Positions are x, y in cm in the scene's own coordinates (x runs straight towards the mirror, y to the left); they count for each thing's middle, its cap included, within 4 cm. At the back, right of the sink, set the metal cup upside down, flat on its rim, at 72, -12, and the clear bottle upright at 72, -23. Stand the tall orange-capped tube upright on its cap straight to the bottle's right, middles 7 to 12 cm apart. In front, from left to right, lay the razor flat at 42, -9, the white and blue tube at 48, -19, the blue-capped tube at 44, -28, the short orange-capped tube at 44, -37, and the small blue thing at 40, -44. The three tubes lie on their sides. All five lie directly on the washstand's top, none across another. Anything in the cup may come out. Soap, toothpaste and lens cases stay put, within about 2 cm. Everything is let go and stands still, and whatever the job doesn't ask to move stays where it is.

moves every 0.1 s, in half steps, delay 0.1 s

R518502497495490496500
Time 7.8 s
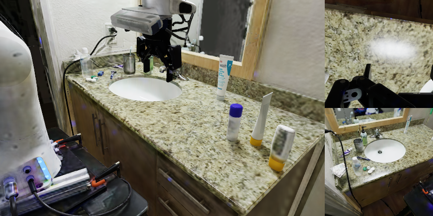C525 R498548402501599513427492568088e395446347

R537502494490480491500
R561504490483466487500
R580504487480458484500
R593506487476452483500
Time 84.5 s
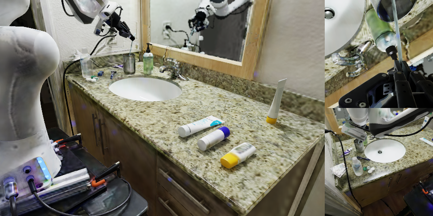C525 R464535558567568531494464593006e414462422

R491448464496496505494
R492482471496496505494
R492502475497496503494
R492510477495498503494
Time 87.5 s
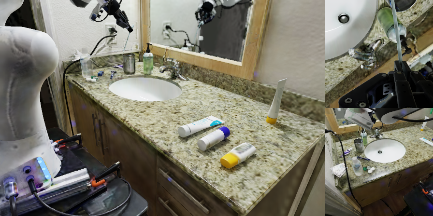C525 R462530545555579528503465594006e416453409

R482546408504508537494
R482550410504510537494
R483550412505510535494
R485550415505510535494
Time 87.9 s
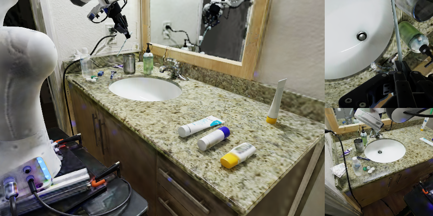C525 R459537532540588525515466593006e417448400

R485550415507510535494
R486548417507510533494
R486548417507512533494
R486548417507512533494
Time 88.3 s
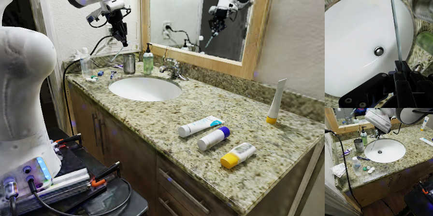C525 R457545521527593525525469592006e417446394

R487546420507512533494
R491546421507512533494
R493546421507514533494
R494544424506514531494
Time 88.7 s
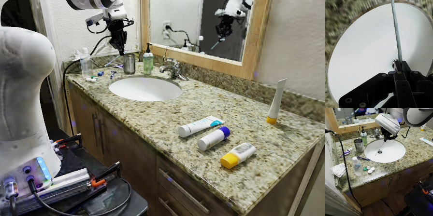C525 R454554507508596525537474589006e417444387

R497544422506514529494
R494544424506514529494
R496544426508514529494
R496544424508514531494
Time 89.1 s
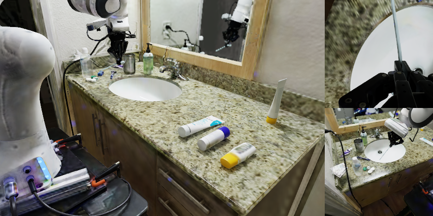C525 R452562495493596526546480586006e417443383

R498546425508516531494
R500544427506516529494
R498544427506514529494
R495544428506514531494
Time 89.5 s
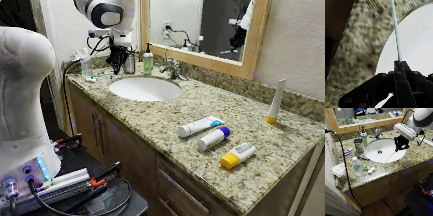C525 R451571483480593530555486582006e418443380

R495542430505512533494
R496542434505512533494
R497540443504512530494
R500538454503510526494
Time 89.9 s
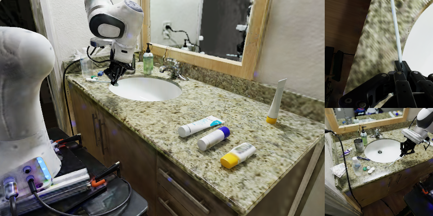C525 R448579472468588533561493579006e419443379

R501534465502510521494
R506526479501506517494
R507524490501506513494
R509522496501504511494
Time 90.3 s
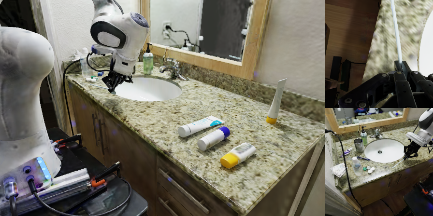C525 R447583466461585536564497577006e421443381

R511522499502504509494
R513522499500504506494
R515522500500504506494
R514516502500504506494
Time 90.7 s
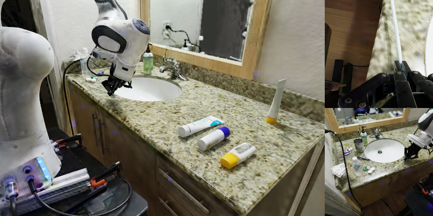C525 R446587465459584536565499576006e422444383

R515514504
R517516507
R516512509
R518508511
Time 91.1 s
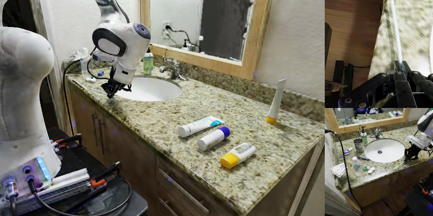C525 R446588464458583537565499576006e423444385

R518504511
R519500514
R519498514
R519498514
R519498514
R519498514
R519498514
R517500513
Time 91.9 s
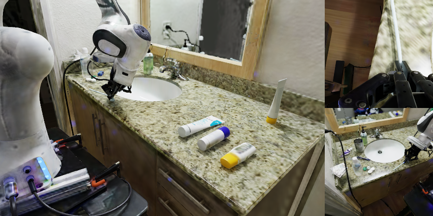C525 R447589464458583537566500575006e423444386

R512502510
R507504506
R501502504
R501502504
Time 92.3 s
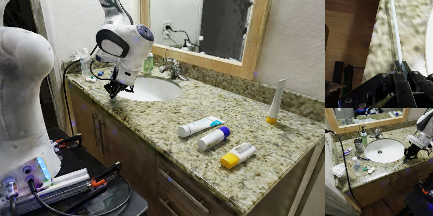C525 R448589465458583537566500575006e424445387

hold
hold
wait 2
R499498502500500500518
R499498502500500500518
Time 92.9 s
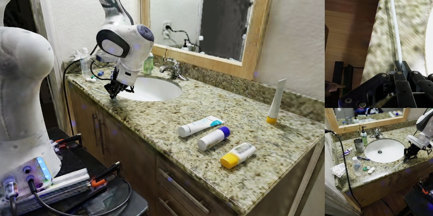C525 R448589465458583537566500575006e424445388

R504464499500500500517
R512432495498500499508
R510402509497488489500
R508380525496478476500
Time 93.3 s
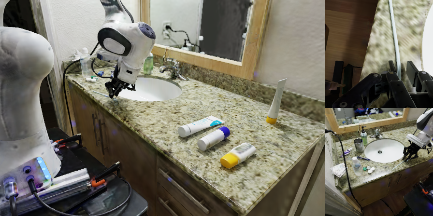C525 R450585466458583535564500577024e423444384

R500384546496472470500
R491398560497470466500
R486424573497470468500
R488448580495470467500
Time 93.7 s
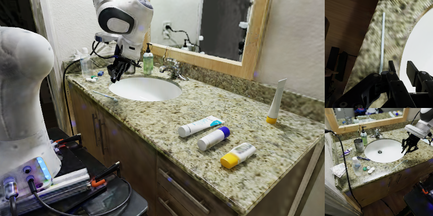C525 R451571473465589530553492585024e419442376

R492466587495470467500
R498478595495470467500
R501488600495470465507
R506494605495470465507
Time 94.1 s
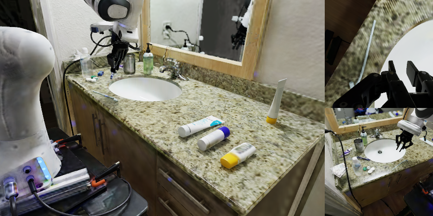C525 R449563486474594523534486593026e418443380

R505498609498468464517
R505498614500468465511
R505500616500470465520
R502500617501470465512
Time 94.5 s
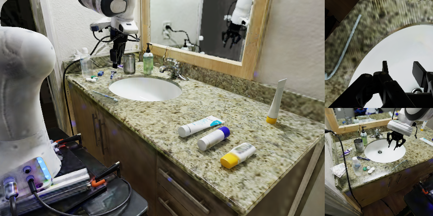C525 R450562499486597518514484598043e419445390

R502500617501470465523
R500498618503468466513
R499498620504468464524
R499496620506468464516
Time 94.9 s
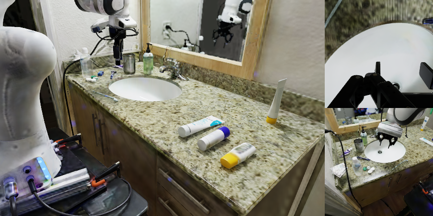C525 R450562512497599517497483599064e419448398

R497498622506468464522
R494496623506468464516
R494496623506468462508
R494496625508468463500
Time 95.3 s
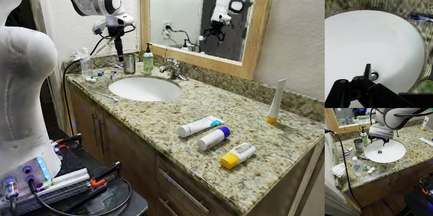C525 R450562528512598518475485596088e419453409

R494498625508468463500
R496498626508468463500
R498498624509468461500
R498496620511470461500
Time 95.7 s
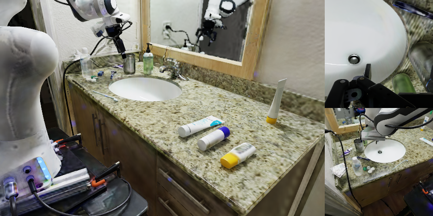C525 R450562541524595522459489591088e417458417

R496496596511478470500
R495498586510480474500
R495496577509482476500
R495494571508484477500
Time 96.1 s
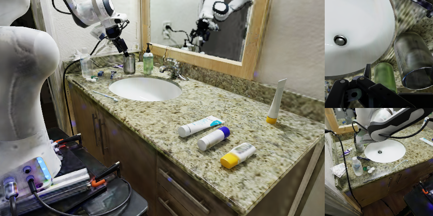C525 R451563553535590527447495585088e415464425

R492494564507486481500
R490496557509486484500
R490496551508488486500
R489498545508488486500
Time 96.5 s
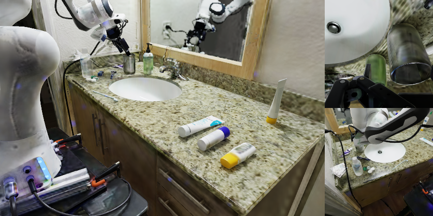C525 R452563559540587530442499582088e414468429

R490498543508490488500
R489500540508490488500
R489498539509490490500
R486498534508492492500
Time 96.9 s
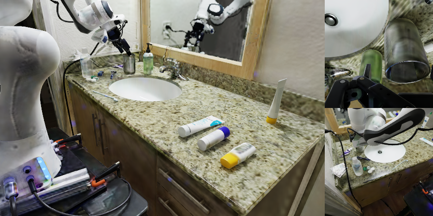C525 R453564562543584532440501580088e413470431

R486496527508494494500
R485494523507494496500
R483492522507494496500
R482490520507496496500
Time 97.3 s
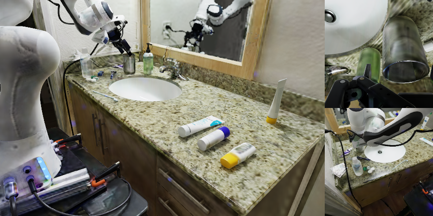C525 R453564563544584532439502579088e413471431

R482492520507496498500
R482492518507496498500
R482494518507496498500
R482494518507496498500
R482494518507496498500
R482494518507496498500
R482494518507496498500
R486494515507496498500
R491496510
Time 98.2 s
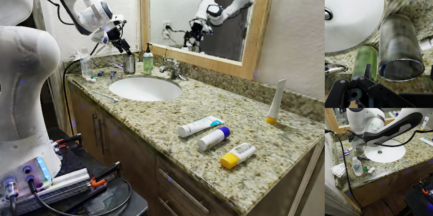C525 R452564565544583535437501578088e413471432

R497498503
hold
hold
hold
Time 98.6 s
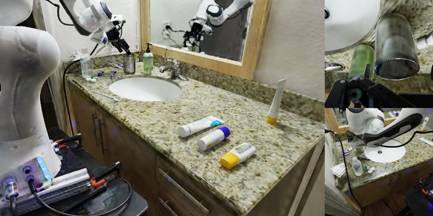C525 R451563566544582536437500578088e412471432

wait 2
R507516504
R516532509
R523546515
R529554523
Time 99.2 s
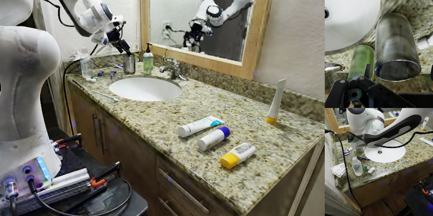C525 R452566566545582536437500578088e413473433

R528550527
R527542528
R522530525
R514518523
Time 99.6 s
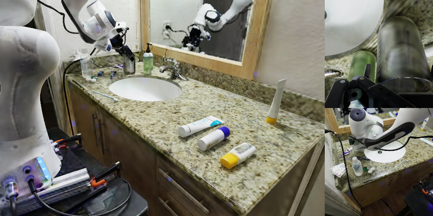C525 R456574568545582536437501578088e414477436

R510510517
R506504514
R505502512
R504500509
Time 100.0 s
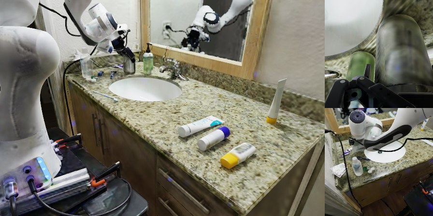C525 R457575569546581536437501578088e414480438

R504502507499502504460
R504504507499502504460
R505504505499502504460
R503504505499502504460
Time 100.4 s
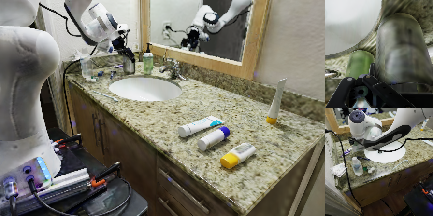C525 R457575570546581536437501578076e414480438

R503476503499502504460
R501450502499502504460
R501428502
R501414496
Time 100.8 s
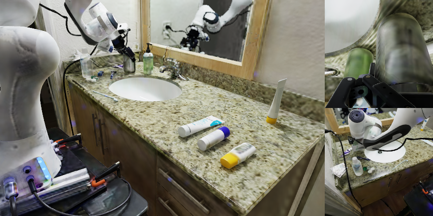C525 R458572571546580538437500578076e414479437

R500430492495500505490
R497452487493498504490
R496476486493498504490
R493490488492498506490
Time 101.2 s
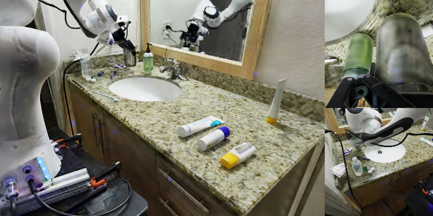C525 R459564572547580538438499578076e414477436

R493494488492498506490
R493494488494498507490
R493492490494498507490
R493492490494498507490
R493492490494498507490
R493492490495498505490
R493492490495498505490
R494492490495500505490
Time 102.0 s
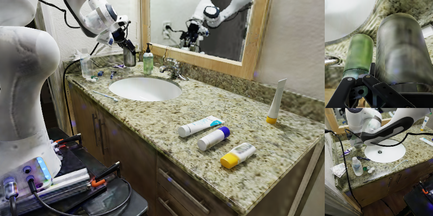C525 R458564572546580537438499578076e414477436

R494492490495500505490
R496490491495500505490
R496490491495498503490
R496488493
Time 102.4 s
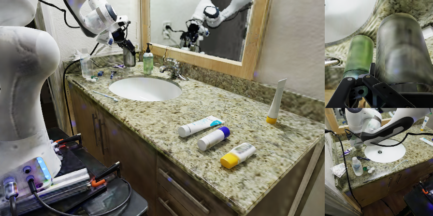C525 R458564571546581537438500578076e414477436

R496488493
R513462470482492499490
R529436448468484495490
R542426431462480494490
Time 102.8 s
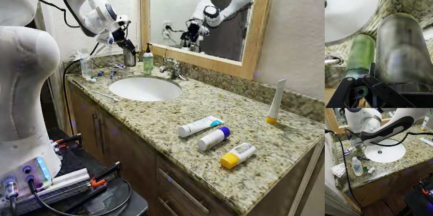C525 R460563569547582533436506576076e415476435

R549426422462478494490
R549444416462478495490
R546466411462478495490
R545484407459478497490
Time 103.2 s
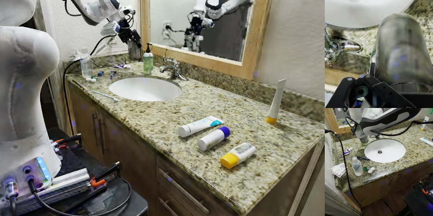C525 R469553560549584523430522567076e418471431

R544494404459476499490
R544498402461476499490
R544500402461476499490
R544504402461476499490
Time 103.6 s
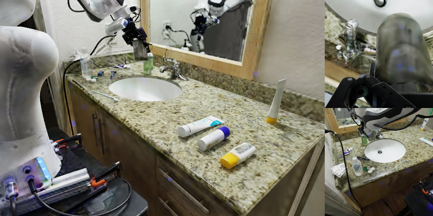C525 R478553548549586512424536554076e420468428

R544506402461476499490
R546508403461476499490
R548508403461476497490
R547510405461476499490
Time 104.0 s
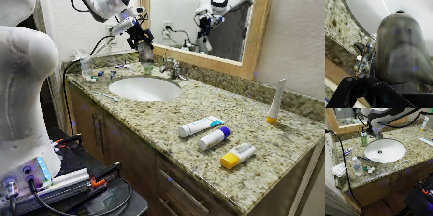C525 R486556536550587501420545538076e422467426

R547510405461476499490
R547512405462476502490
R549512406462476502490
R549510406462478502490
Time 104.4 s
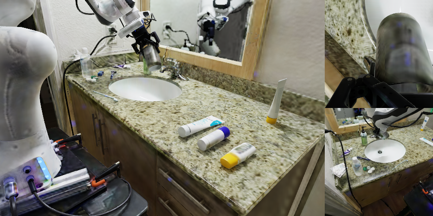C525 R494560525550586491417551521076e425466425

R549510406462478502490
R549508408462478504490
R549508408462476504490
R551508408462478504490
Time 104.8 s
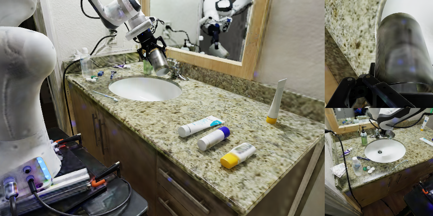C525 R502564513551584480415552503076e427466424

R553508409459478505490
R553508409459478505490
R554510411461478506490
R556512412461478506490
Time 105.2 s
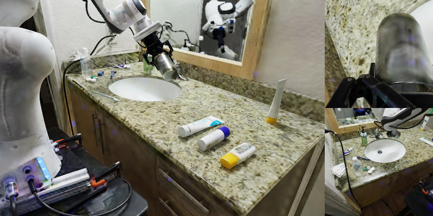C525 R510566501551580470414549484076e430466423

R555514414460480508490
R557516414460480508490
R557516416460480510490
R559518417460480510490
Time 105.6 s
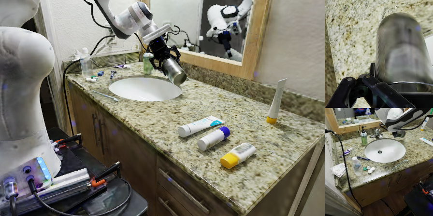C525 R518570489552576460415541468076e432466423

R558518419460482510490
R558518419460482510490
R556518420459482511490
R556518420461482512490
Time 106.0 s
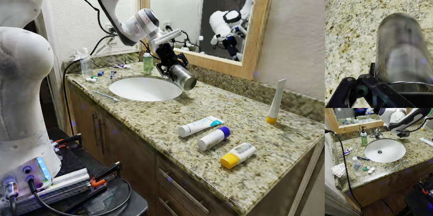C525 R527574478552570451416529453076e436469424

R558518421461484512490
R557520423461484512490
R551520429463486513490
R540514445470490510490
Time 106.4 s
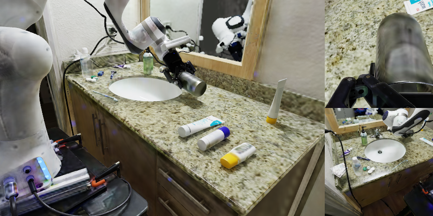C525 R535578466551564443419514443076e439471425

R531514455474492509490
R529510464477492506490
R527508472480492505490
R525506476482494505490
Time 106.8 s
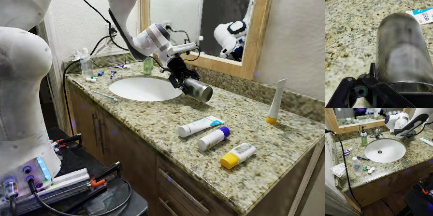C525 R538582460551560439421505439076e441474426

R519502483486496504490
R517502490489498501490
R514502496494498500490
R513504497
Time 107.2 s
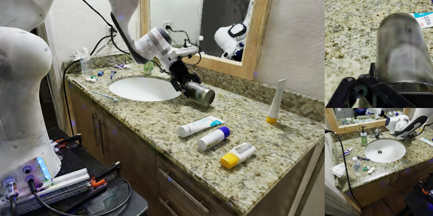C525 R539584458551559437422501438076e442476427

R513506499
R515508500
R514504502
R514500502
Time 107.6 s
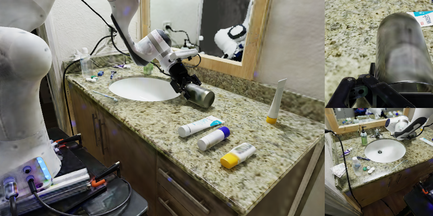C525 R539586457550558436422499438076e443477428

R513498504
R513496504
R513496504
R513496504
R513496504
R513496504
R512496501
R508498500
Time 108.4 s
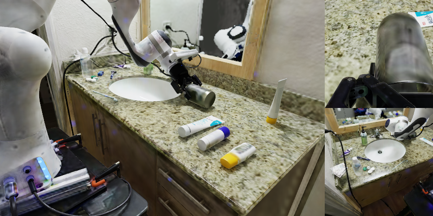C525 R541586458551558436422500438076e443477428

hold
hold
hold
hold
R498496501498500499514
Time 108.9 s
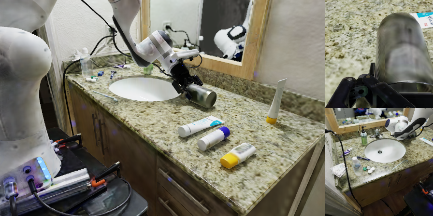C525 R541586458551558436422500437076e443478428

R498496501498500499512
R498494499509500507512
R499494498517500513506
R498494493528502525500
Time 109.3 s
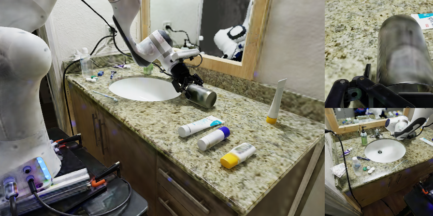C525 R543585458552558437423500437088e444477427

R494494490538502534500
R487494486545502538500
R482492482549502539500
R476494483549502539500
